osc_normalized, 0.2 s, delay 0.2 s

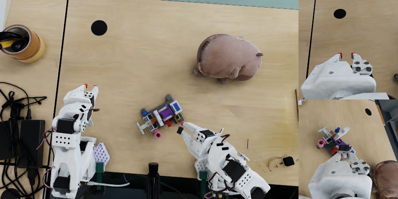R 105 -73 137, 50 58 -64, 85 -23 47, 10. L 188 182 112, 65 -1 -76, -6 -100 -4, 20. Camera 101 17 669, 12 1 -99, 7 -100 0

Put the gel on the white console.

[-0.062, 0.078, -0.071, 0.142, 0.192, 0.000, 0.97, -0.002, 0.000, -0.002, 0.000, 0.000, 0.000, 0.65]
